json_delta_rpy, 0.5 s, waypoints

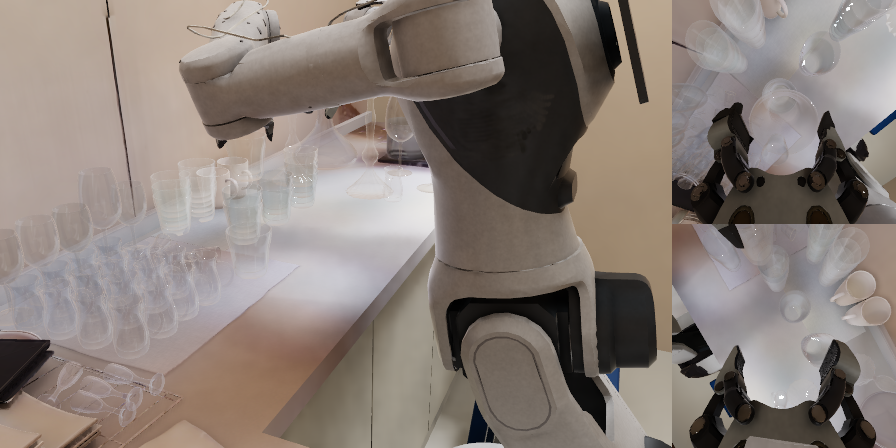R 444 -307 249, 31 56 -77, 87 -49 0, 108. L 499 -108 228, 33 -36 -87, -74 -67 0, 94. Camera -185 946 509, 39 -85 -35, -91 -41 -1

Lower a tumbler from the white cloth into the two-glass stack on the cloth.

{"right": {"position": {"x": 0.5, "y": 1.3, "z": 2.0}, "rotation": {"roll": 0.1, "pitch": -0.2, "yaw": 0.1}, "grip": 0.90}, "left": {"position": {"x": 18.4, "y": -10.7, "z": -0.6}, "rotation": {"roll": -0.3, "pitch": -0.8, "yaw": 2.1}, "grip": 0.53}}
